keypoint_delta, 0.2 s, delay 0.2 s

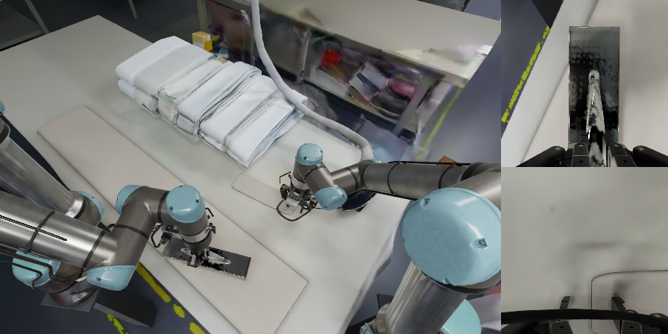R 172 897 499, 0 100 0, -86 0 50, 49. L -139 800 286, 0 100 0, 25 0 97, 17. Camera 918, 0 79 61, 100 0 0

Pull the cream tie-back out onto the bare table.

R500505500496500503504500499 L500500500495500483504500517
